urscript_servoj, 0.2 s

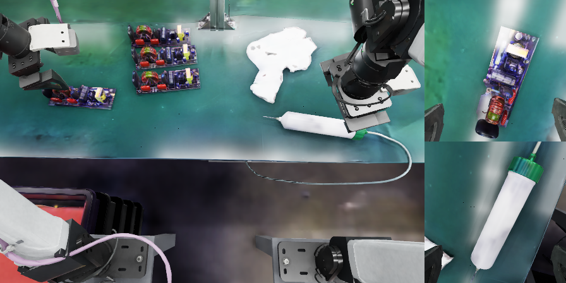R joints 1 91 67 -60 11 76, 300 -259 130, 11 -19 -98, -97 -25 -6, 90. L joints 22 118 98 -68 13 97, 391 345 120, 13 -20 -97, -96 -26 -7, 90. Camera 66 -8 567, 33 2 -95, 2 -100 -2
servoj([0.0104, 1.5963, 1.1711, -1.0401, 0.1876, 1.3262]) # right
rq_move(0) # right
servoj([0.3841, 2.0565, 1.7103, -1.1790, 0.2335, 1.6868]) # left
rq_move(0) # left

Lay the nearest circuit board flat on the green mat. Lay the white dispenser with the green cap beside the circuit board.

servoj([0.0177, 1.6262, 1.1684, -1.0403, 0.2113, 1.3963]) # right
servoj([0.3822, 2.1045, 1.7571, -1.2334, 0.2280, 1.7471]) # left
